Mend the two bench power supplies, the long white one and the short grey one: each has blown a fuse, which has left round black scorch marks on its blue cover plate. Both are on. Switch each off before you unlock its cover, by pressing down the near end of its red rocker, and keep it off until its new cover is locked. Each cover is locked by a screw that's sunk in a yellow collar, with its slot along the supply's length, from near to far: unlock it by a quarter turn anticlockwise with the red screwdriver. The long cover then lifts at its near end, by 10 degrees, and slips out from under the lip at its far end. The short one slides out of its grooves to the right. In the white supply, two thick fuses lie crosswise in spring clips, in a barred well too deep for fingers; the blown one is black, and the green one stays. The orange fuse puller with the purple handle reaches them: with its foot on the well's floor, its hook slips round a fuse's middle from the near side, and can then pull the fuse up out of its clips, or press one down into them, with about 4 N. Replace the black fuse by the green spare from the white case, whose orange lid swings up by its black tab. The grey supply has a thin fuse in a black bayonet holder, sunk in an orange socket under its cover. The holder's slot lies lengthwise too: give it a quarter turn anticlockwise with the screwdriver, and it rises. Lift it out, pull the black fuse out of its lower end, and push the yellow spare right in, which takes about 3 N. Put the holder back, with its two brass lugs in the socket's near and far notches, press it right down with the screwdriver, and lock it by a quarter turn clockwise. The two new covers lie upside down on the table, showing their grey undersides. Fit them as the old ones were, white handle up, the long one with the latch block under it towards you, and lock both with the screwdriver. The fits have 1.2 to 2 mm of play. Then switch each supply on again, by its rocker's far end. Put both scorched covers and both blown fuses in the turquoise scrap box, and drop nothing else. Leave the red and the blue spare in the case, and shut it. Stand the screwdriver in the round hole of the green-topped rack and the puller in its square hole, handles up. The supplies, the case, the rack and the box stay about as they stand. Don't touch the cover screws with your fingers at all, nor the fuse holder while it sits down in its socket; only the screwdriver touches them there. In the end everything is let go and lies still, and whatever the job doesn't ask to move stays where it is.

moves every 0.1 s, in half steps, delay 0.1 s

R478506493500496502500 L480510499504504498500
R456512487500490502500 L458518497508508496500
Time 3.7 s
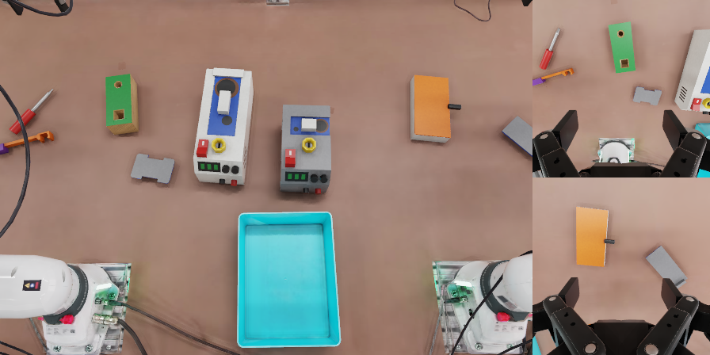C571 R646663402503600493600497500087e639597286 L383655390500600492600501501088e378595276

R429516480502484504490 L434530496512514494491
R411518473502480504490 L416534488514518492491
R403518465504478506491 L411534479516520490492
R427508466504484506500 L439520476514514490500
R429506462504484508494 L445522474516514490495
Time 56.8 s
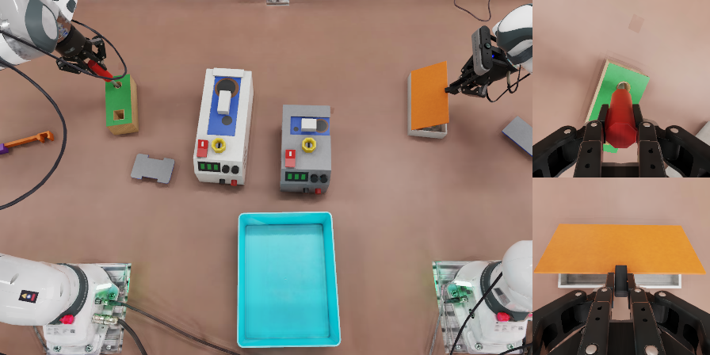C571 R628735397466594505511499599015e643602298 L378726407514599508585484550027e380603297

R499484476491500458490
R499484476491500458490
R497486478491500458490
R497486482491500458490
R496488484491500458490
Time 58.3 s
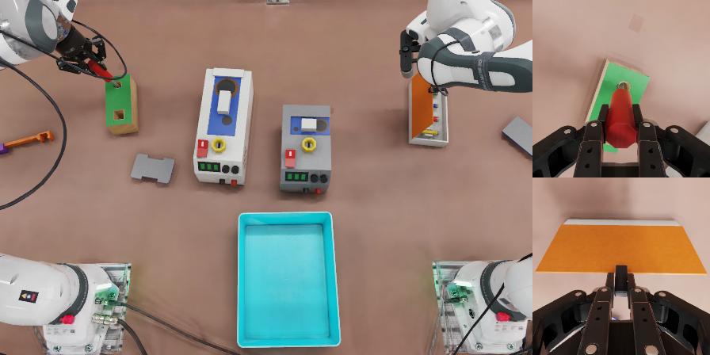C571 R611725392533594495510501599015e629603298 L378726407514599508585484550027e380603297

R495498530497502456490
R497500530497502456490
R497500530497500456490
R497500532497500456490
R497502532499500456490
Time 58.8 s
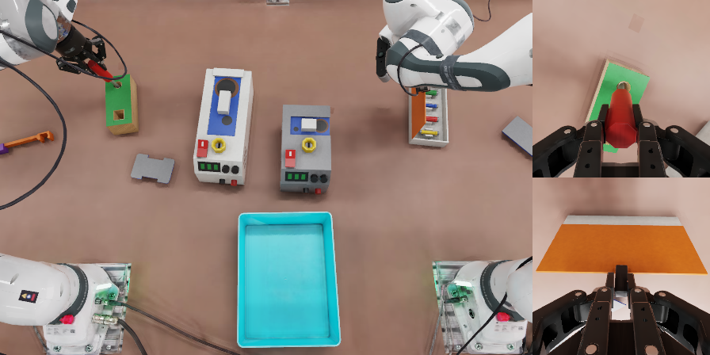C571 R606725392551586493511502599015e622608305 L378726407514599508585484550027e380603297

R497502532499502456490
R497502534499502458490
R497504534499500458490
R499504534501500460490
R505502534503500468490
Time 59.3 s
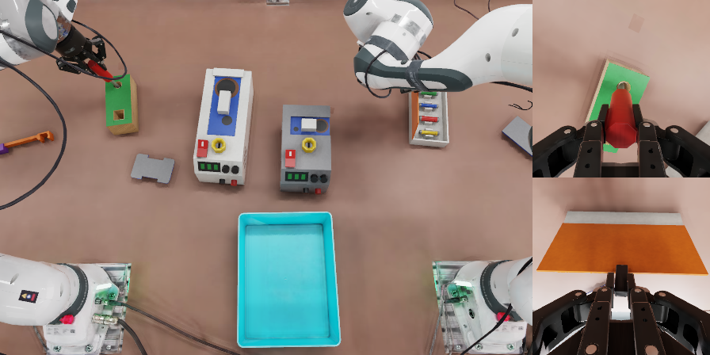C571 R600726392566575491511503599015e614615312 L378726407514599508585484550027e380603297

R509502532503500470490
R509502532503500470490
R511502532503500470490
R509504532503500468490
R507504532503500468490
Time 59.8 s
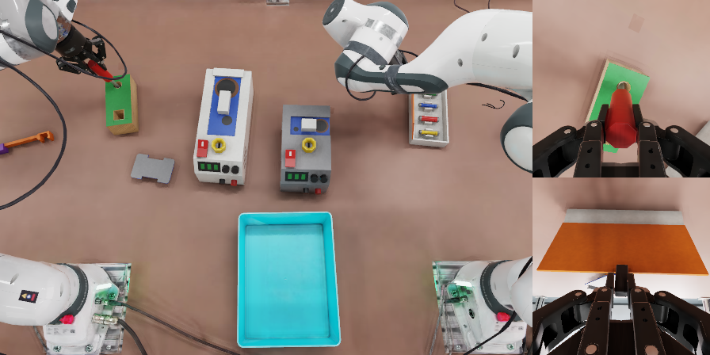C571 R598726393573567489511503599015e608622315 L378726407514599508585484550027e380603297

R509504532503500470490
R513502532505498476490
R517500533505498480490
R521498531504498484490
R523498531506498486490
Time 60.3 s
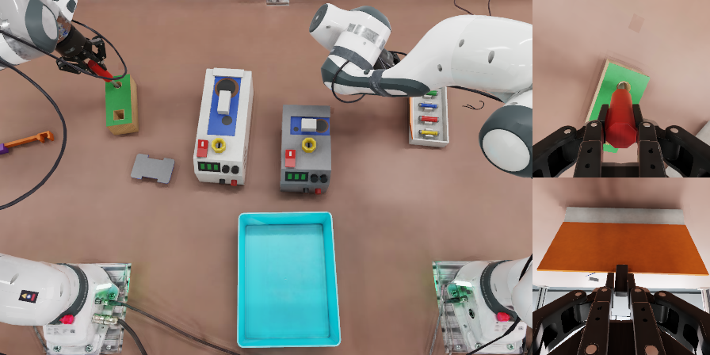C571 R596727393578562489512504599015e604626318 L378726407514599508585484550027e380603297

R523498531506498486490
R523498531506498486490
R521500529506498486490
R515502524504498490490
R508502516502500494490
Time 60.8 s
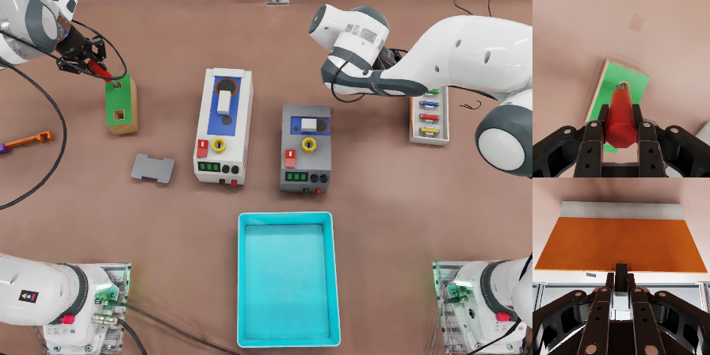C571 R598726396580559490511502599015e604628318 L378726407514599508585484550027e380603297

R502504508
R500504504
hold
hold
hold
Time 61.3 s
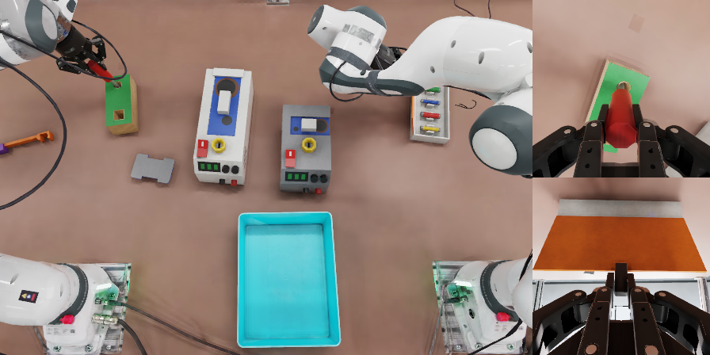C571 R599727397582557490512501599015e603630319 L378726407514599508585484550027e380603297

R500502500500498502524
R500502500500498502524
R500502500500498502524
R498504496500500502515
R498504494
